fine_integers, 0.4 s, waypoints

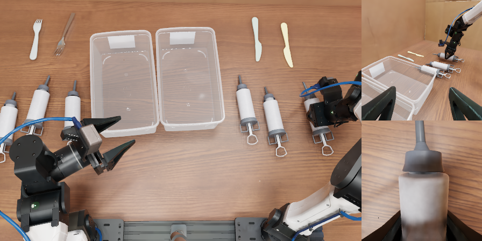R 330 -414 39, 25 6 -97, 19 -98 -1, 43. L 209 131 259, 53 -85 -9, -85 -53 1, 60. Camera 22 35 892, 32 -4 -95, -1 -100 4
33033,-41438,3869,-30640,-2939,-3962,4340,20935,13090,25905,16938,-9282,15358,5980

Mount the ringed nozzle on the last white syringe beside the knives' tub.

33199,-41034,2236,-30738,-2940,-3123,3639,20922,13082,25909,16935,-9287,15340,6044
